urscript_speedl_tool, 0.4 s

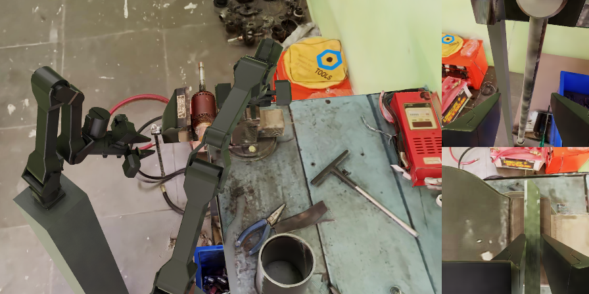R 74 1158 911, 0 91 41, 100 -2 6, 9. L -213 1334 891, 83 48 29, 32 0 -95, 39. Camera 1325, -1 83 55, 100 1 0

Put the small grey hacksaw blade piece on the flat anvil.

speedl(in_tool([-0.007, 0.002, 0.013, 0.00, -0.02, 0.00]), a=5) # right
rq_move(255) # right
speedl(in_tool([-0.011, 0.003, 0.064, -0.02, -0.02, -0.01]), a=5) # left
rq_move(139) # left
